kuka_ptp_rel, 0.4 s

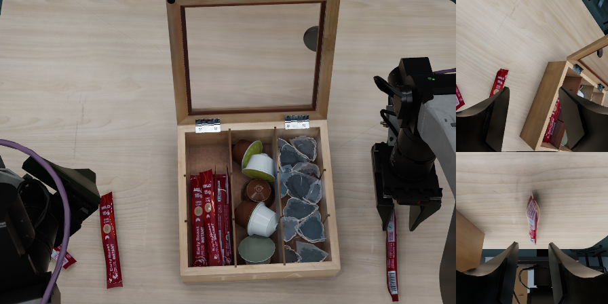R joints 4 120 88 -73 -1 5, 290 -200 53, -27 0 -96, -1 -100 0, 36. L joints 16 52 39 -23 10 -35, 289 261 181, 81 6 -58, 44 -72 54, 60. Camera 48 45 1058, 32 1 -95, 3 -100 0

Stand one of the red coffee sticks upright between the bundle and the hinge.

R: PTP_REL {A1 0.22, A2 0.30, A3 -1.56, A4 2.14, A5 0.07, A6 0.13}
R: GRIP(36.0)
L: GRIP(60.1)
